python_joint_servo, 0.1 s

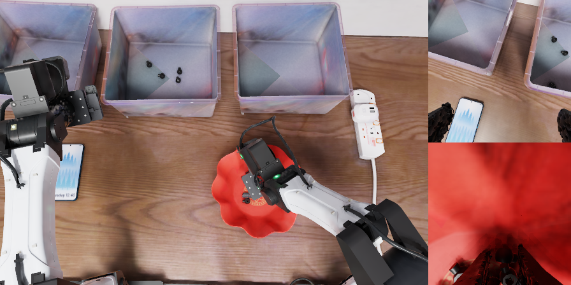R joints 35 101 48 -17 8 4, 302 -80 22, 36 5 -93, 46 -88 13, 22. L joints 13 85 77 -43 2 0, 390 345 250, 62 15 -77, 23 -97 0, 89. Camera 57 45 914, 35 0 -94, 2 -100 1
right.servo_j([0.615, 1.760, 0.831, -0.303, 0.146, 0.063])
right.gripper.move(0.022)
left.servo_j([0.223, 1.479, 1.339, -0.744, 0.032, -0.001])
left.gripper.move(0.089)

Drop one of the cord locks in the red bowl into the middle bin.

right.servo_j([0.612, 1.764, 0.836, -0.305, 0.146, 0.060])
right.gripper.move(0.023)
